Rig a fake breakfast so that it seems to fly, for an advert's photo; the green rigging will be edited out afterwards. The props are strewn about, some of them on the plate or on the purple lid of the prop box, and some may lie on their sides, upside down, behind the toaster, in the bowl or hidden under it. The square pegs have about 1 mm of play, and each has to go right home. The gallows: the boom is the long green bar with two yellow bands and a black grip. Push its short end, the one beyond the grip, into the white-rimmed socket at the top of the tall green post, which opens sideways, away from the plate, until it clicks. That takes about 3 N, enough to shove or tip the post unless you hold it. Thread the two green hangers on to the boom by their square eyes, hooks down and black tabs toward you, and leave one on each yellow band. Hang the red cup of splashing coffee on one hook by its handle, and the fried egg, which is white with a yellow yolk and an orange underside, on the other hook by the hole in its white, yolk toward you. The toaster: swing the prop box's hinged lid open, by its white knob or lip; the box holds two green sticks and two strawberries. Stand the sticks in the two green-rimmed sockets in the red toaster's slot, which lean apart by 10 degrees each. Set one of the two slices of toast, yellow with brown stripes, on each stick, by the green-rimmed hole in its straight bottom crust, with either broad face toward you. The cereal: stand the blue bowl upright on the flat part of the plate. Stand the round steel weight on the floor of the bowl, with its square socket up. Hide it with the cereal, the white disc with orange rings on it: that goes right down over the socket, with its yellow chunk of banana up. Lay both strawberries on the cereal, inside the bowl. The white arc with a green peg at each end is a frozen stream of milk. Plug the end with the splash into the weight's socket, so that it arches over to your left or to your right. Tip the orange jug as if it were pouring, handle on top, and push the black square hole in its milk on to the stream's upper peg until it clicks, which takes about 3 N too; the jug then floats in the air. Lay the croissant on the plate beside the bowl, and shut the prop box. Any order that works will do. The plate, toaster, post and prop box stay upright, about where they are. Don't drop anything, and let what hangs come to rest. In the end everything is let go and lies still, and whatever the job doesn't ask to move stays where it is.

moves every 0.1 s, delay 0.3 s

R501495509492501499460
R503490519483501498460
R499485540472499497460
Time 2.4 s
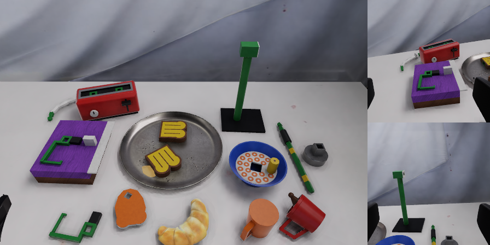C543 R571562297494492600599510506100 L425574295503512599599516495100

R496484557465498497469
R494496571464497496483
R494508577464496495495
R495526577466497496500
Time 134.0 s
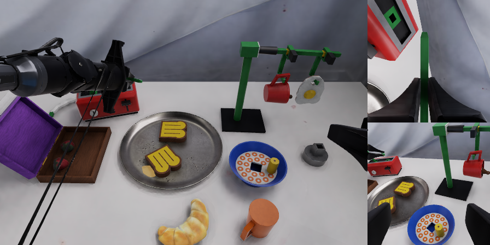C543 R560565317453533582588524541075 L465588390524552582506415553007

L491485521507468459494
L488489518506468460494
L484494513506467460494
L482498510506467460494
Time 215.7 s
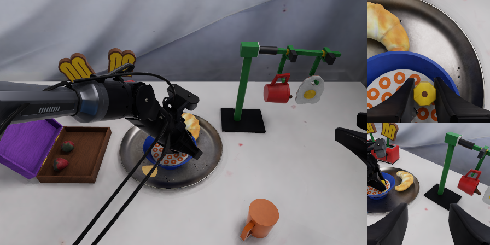C543 R559564316452532582584490553041 L499611350538586535568500427019

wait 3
L499501500499500501516
L500501500499500501516
L495490496499500500512
L489477492
L484472490500501501500
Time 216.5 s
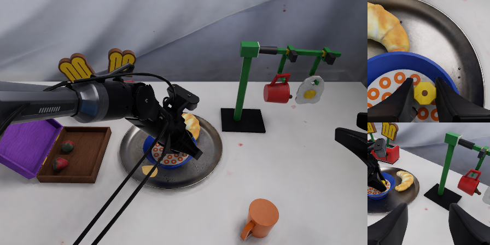C543 R559564316452532582584490553041 L499611350538586535568500427026

L481470491
L472478497500502504500
L463486502499503506500
L442491507498504510500
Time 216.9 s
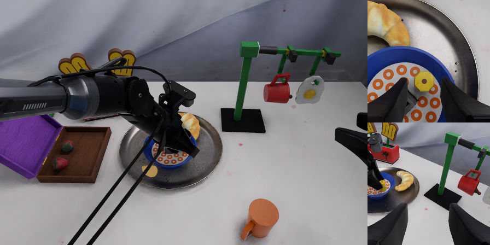C543 R559564316452532582584490553041 L497606348538586534568499427033

L425493510497506512500
L414496507496507513500
L411498502495509512500
L412502494494510511500
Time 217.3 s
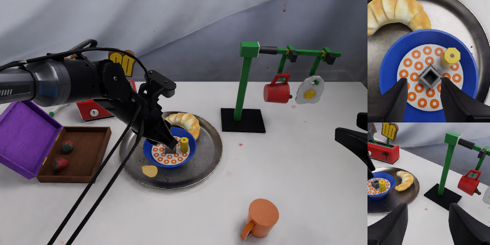C543 R559564316452532582584490553041 L480602351532589532566503425033

L414506488493511509500
L417512480492511507500
L419516475491511505500
L434514473492510502500
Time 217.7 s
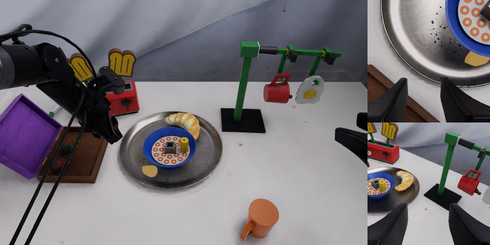C543 R559564316452533582584490553041 L450604352524594525559506420033

L447511474493509500500
L472507480495506499500
L490503487496504498500
L501501492497502498500
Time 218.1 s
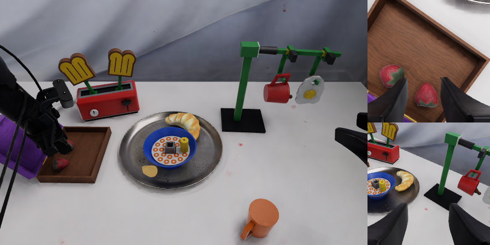C543 R559564316452533582584490553041 L425608346521596517551504414033

L503500494497501498500
L503500494497501499500
L503500494497501499500
L502499496
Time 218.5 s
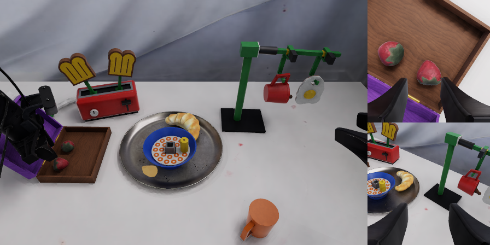C543 R559564316452533582584490553041 L422609344522596515549502413033

L501499498
hold
hold
hold
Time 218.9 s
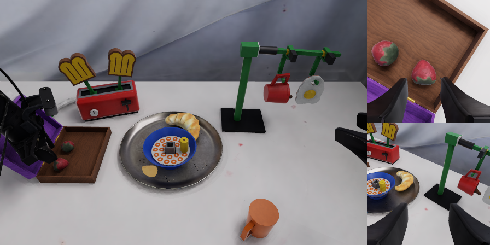C543 R559564316452533582584490553041 L423609342523596512548499412033

hold
L500509502501500500510
L501517502501500500510
L502521502501500500505
L501519502
L501516502
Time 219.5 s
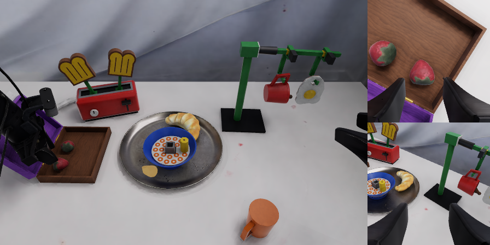C543 R559564316452533582584490553041 L423610342524596511548499412040

L502514502
L502513502
L502512501
L502511501
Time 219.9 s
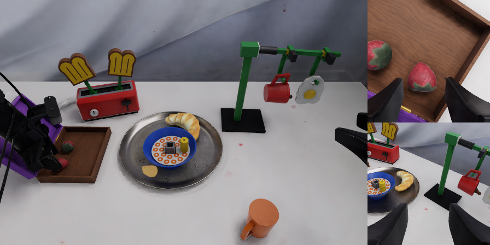C543 R559564316452533582584490553041 L423616343524596511548498412042

L502511501
L502510501
L502507501
L501505500
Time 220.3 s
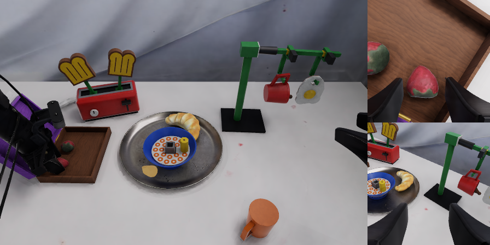C543 R559564316452533582584490553041 L423619343524596511548498412042

L501503500
L501503500
L501503500
L501503500
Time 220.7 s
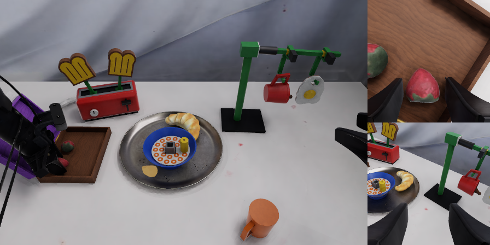C543 R559564316452533582584490553041 L424620343524596511548498412042

hold
hold
hold
hold
hold
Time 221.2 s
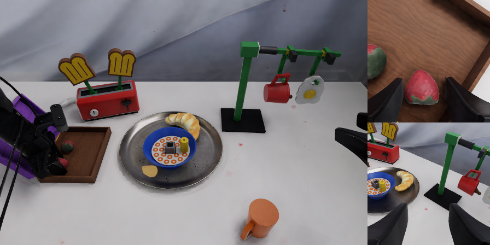C543 R559564316452533582584490553041 L424621343524596512548499412042

L500500500500500500481
L500500500500500500481
L500500500500500500490
L500500500500500500495
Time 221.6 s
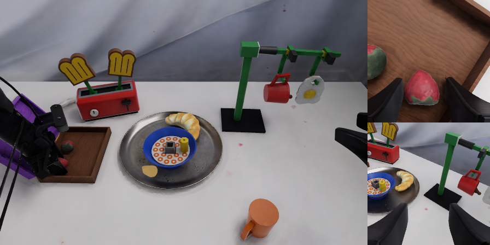C543 R559564316452533582584490553041 L424621343524596512548499412038

L500486500500500500495
L501472501500500500495
L505468503500500501505
L508468505
L526472509
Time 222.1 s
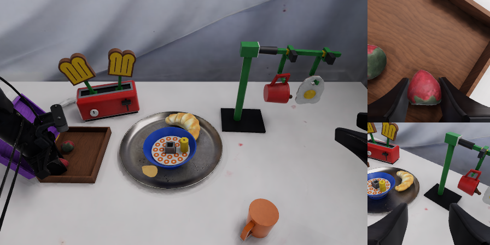C543 R559564316452533582584490553041 L424620343524596512548499412029

L542473513
L559471514
L569469513
L573471507
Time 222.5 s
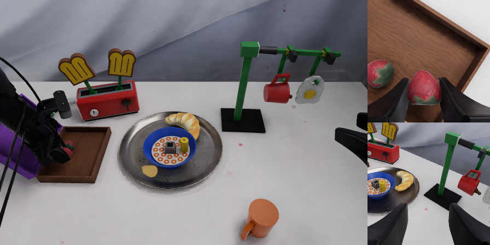C543 R559564316452533582584490553041 L432611346524596512548500412029

L574475502
L573487496499499500500
L572496493
L560506491
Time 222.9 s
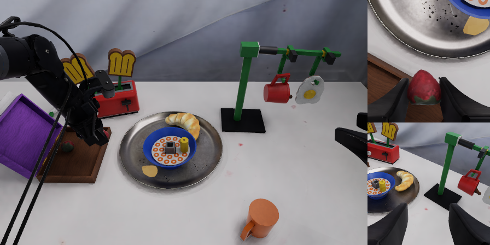C543 R559564316452533582584490553041 L458602350524596513547500412029

L548511492500498500500
L526507498
L509501504502497500500
L500497507503498500500
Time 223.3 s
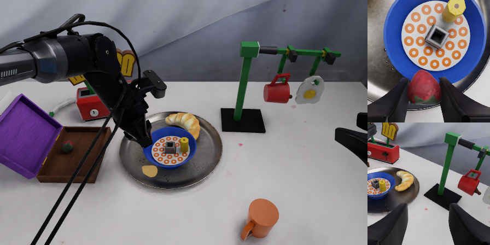C543 R559564316452533582584490553041 L481604345524596510546497411029

L498495507503498501500
L498495507503499501500
L497495507
L498495506
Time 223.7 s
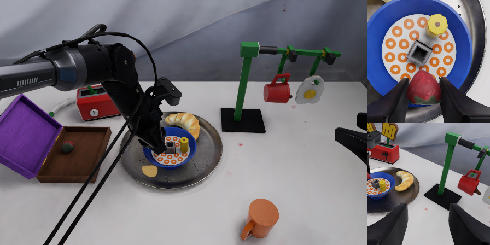C543 R559564316452533582584490553041 L483606345525596510547497412029

L499497503
L499498502
hold
hold
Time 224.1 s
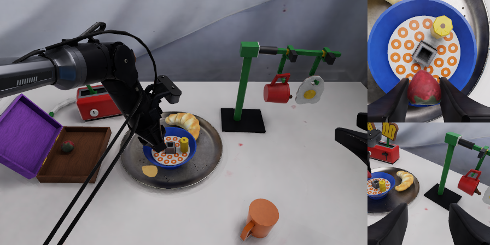C543 R559564316452533582584490553041 L483605346524596512547499412029

hold
L499505501
L498510501
L497513501
L496516499
L497514497497500500500
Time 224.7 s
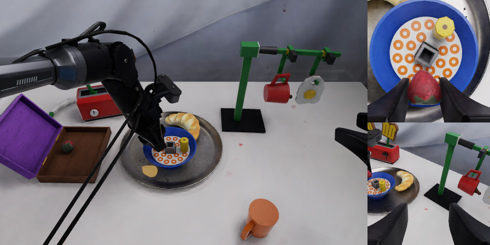C543 R559564316452533582584490553041 L483605347524596514548500412029

L498514496
L499514496
L500515495
L501516495
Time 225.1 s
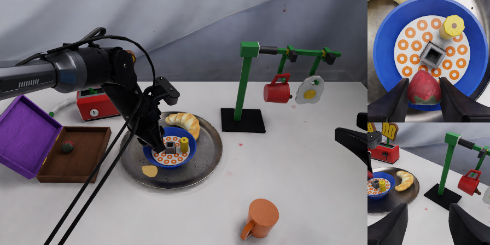C543 R559564316452533582584490553041 L482607348524596514549501413029

L501513495
L501510495
L501507495
L501506495
